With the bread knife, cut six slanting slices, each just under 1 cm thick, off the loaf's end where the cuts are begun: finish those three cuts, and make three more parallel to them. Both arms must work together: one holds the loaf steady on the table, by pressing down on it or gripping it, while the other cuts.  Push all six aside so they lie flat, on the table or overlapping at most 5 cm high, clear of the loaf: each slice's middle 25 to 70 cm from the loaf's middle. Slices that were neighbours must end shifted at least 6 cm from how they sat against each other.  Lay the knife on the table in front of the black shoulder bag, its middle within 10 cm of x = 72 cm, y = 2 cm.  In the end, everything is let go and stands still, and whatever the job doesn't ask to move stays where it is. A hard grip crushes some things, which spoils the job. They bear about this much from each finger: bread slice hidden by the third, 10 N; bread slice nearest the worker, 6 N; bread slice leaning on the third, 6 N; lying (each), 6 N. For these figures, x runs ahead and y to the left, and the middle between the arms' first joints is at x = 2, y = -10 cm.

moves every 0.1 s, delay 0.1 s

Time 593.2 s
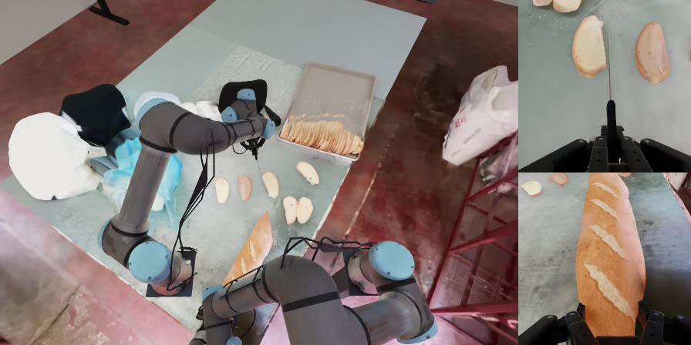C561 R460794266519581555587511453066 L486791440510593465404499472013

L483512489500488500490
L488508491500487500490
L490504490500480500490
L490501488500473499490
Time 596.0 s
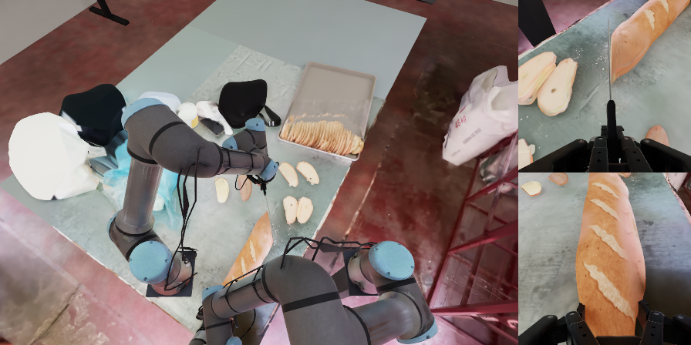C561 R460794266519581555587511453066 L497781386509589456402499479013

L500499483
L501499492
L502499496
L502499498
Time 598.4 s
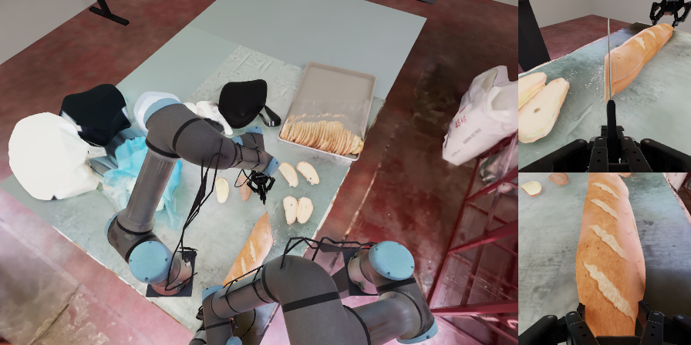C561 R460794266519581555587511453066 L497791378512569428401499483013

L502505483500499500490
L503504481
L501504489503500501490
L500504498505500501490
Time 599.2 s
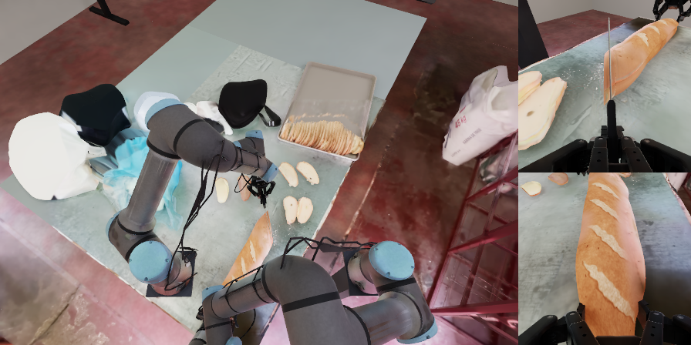C561 R460794266519581555587511453066 L498793376512572431402499482013

L499505500509500502490
L501505492508500502490
L501505493509500502490
L500504497510500502490
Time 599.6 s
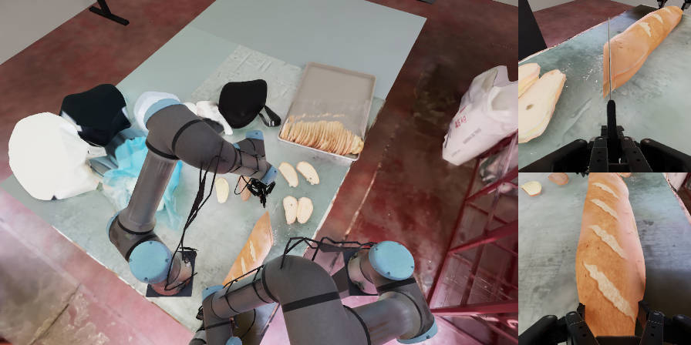C561 R460794266519581555587511453066 L497794377511577437402499482013

L497503511512500503490
L495502523514500503490
L493502529514500503490
L493501531515500503490
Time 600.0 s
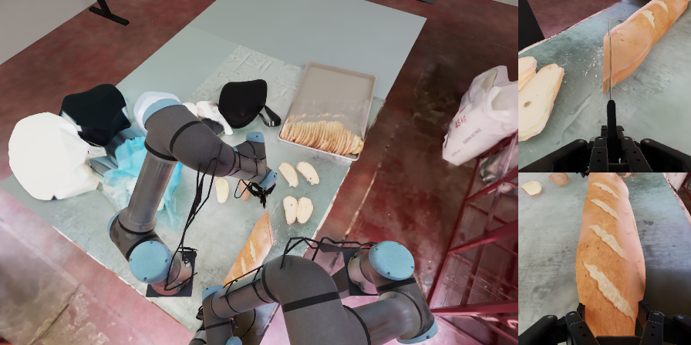C561 R460794266519581555587511453066 L497795378510583445402499482013

L495500518514500503490
L498500505513500503490
L501499494511500503490
L502499487510500502490
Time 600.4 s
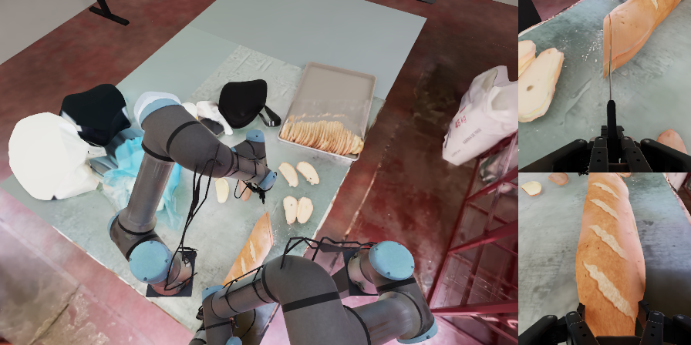C561 R460794266519581555587511453066 L496795383508589455402500482013

L501500493508500502490
L499500501506500501490
L498501508504500501490
L498501513
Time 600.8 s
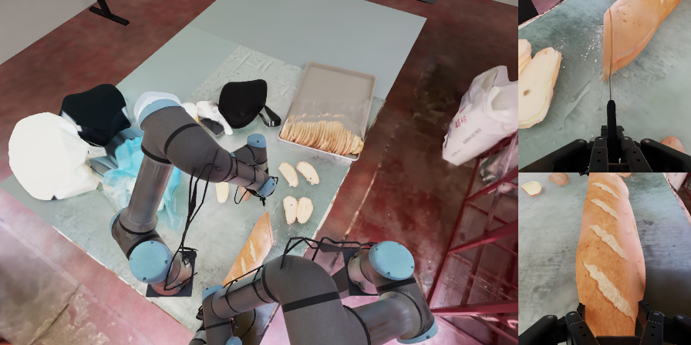C561 R460794266519581555587511453066 L497795381507592461402500482013

L502501507
L506501500
L508499492
L511496487
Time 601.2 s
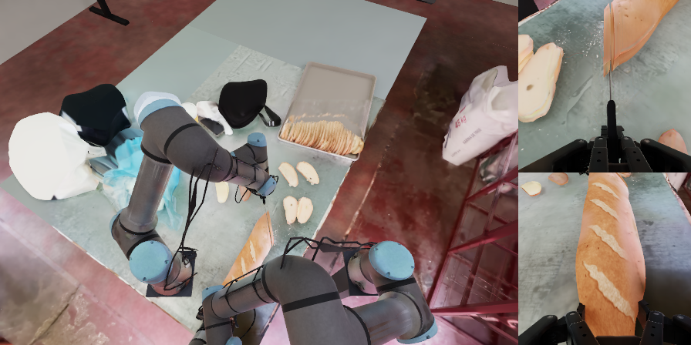C561 R460794266519581555587511453066 L497795383507593463402500482013

L511489488
L510482491
L510480494
L511480495
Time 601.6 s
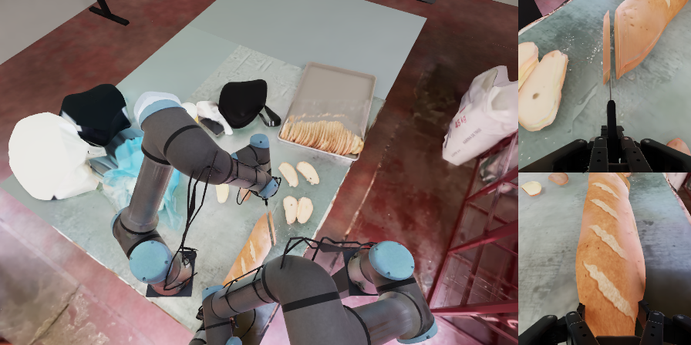C561 R460794266519581555587511453066 L500793381507593463402500482013

L514484495
L518488496
L520491492
L521493488
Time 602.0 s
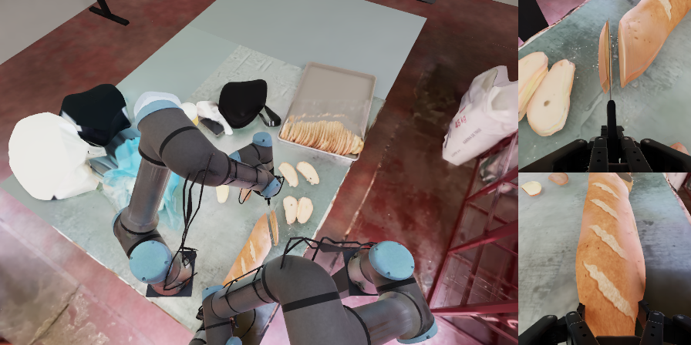C561 R460794266519581555587511453066 L503789379506593463402500482013

L519493481498500499490
L518492474496500499490
L514493474495500499490
L511494476495500499490
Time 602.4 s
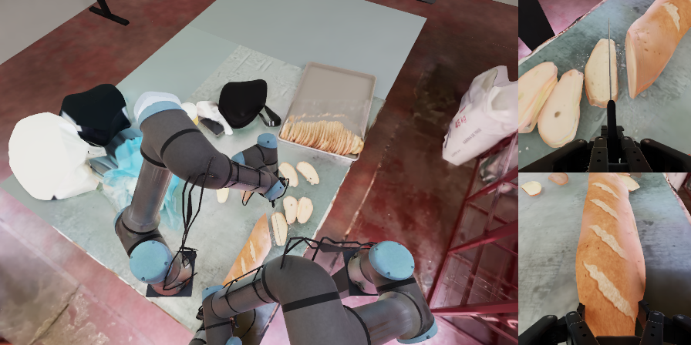C561 R460794266519581555587511453066 L508787375507592462402500482013

L506496482497500500490
L503498488
L501499493
L500500496
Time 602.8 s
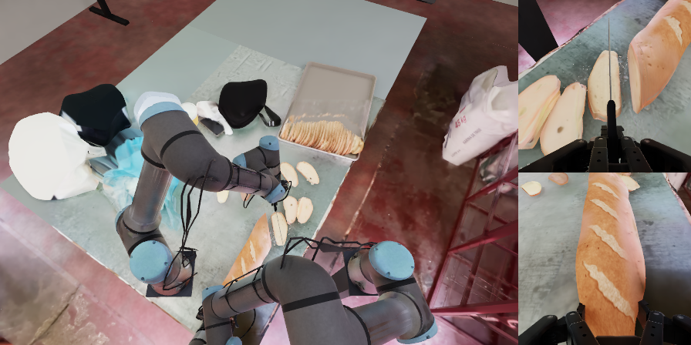C561 R460794266519581555587511453066 L510786371507591459402500482013

hold
hold
hold
hold
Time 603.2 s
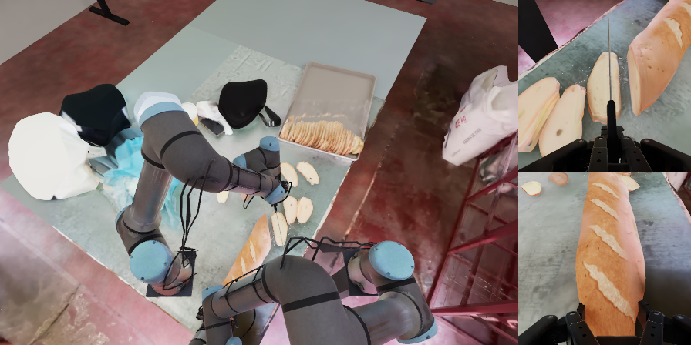C561 R460794266519581555587511453066 L509786370507591459402499482013

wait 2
L503494507504500500490
L505487514507500501490
L511472528517500503490
L516458541524500505490
L520450547531500507490
L522445549536500508490
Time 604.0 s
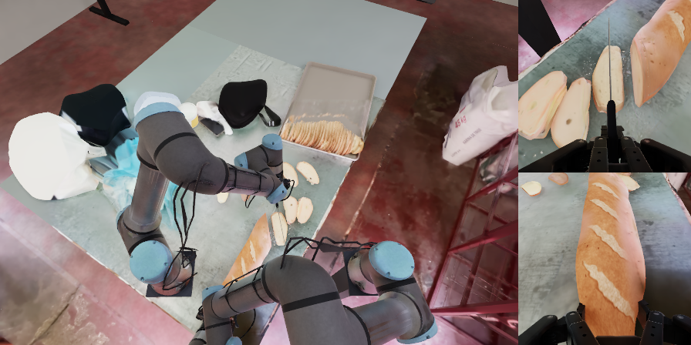C561 R460794266519581555587511453066 L511782374506594467402500482013

L520452537537500508490
L518460525537500507490
L515475514531500506490
L511489506525500504490
